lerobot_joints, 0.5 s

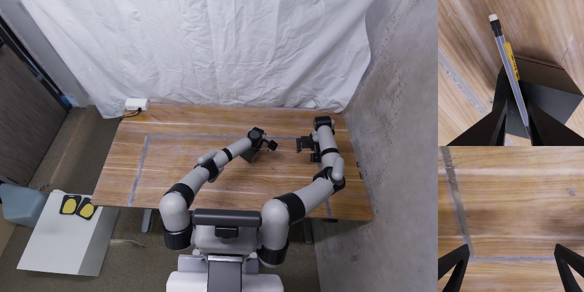R joints -59 49 -42 -62 -121 -85 14, 457 -406 179, 1 0 -100, 2 100 0, 89. L joints -49 -20 -51 -49 -51 26 -80, 534 -159 94, 9 -2 -100, -89 44 -9, 22. Camera -160 8 1196, 53 3 -85, 4 -100 -1
{"right_j1.pos": -59.4, "right_j2.pos": 48.6, "right_j3.pos": -41.6, "right_j4.pos": -62.4, "right_j5.pos": -120.6, "right_j6.pos": -85.2, "right_j7.pos": 13.6, "right_grip.pos": 99, "left_j1.pos": -48.7, "left_j2.pos": -19.9, "left_j3.pos": -50.8, "left_j4.pos": -49.2, "left_j5.pos": -51.4, "left_j6.pos": 25.6, "left_j7.pos": -80.5, "left_grip.pos": 24}

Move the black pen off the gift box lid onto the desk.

{"right_j1.pos": -59.4, "right_j2.pos": 48.6, "right_j3.pos": -41.6, "right_j4.pos": -62.4, "right_j5.pos": -120.6, "right_j6.pos": -85.2, "right_j7.pos": 13.6, "right_grip.pos": 99, "left_j1.pos": -48.3, "left_j2.pos": -19.8, "left_j3.pos": -50.9, "left_j4.pos": -49.5, "left_j5.pos": -51.4, "left_j6.pos": 25.4, "left_j7.pos": -80.5, "left_grip.pos": 4}
